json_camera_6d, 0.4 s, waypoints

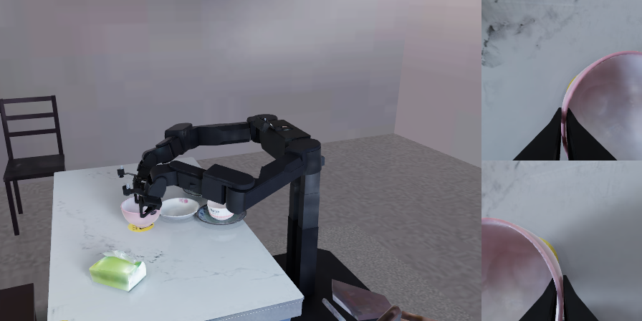R -399 153 1810, -29 96 2, -31 -11 95, 6. L -351 194 1683, -42 82 38, -30 -53 79, 5. Base. Camera 841, 0 -94 -34
{"right": {"position": [-0.399, 0.153, 1.810], "rotation": [-0.907, -0.268, -0.325, -0.307, -0.108, 0.946], "gripper": 0.006}, "left": {"position": [-0.351, 0.194, 1.683], "rotation": [-0.854, -0.217, -0.472, -0.304, -0.528, 0.793], "gripper": 0.005}, "base": [0.000, 0.000, 0.000]}

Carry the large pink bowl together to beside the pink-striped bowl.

{"right": {"position": [-0.397, 0.165, 1.809], "rotation": [-0.903, -0.275, -0.329, -0.312, -0.107, 0.944], "gripper": 0.000}, "left": {"position": [-0.350, 0.205, 1.682], "rotation": [-0.852, -0.219, -0.475, -0.306, -0.529, 0.792], "gripper": 0.000}, "base": [0.000, 0.000, 0.000]}
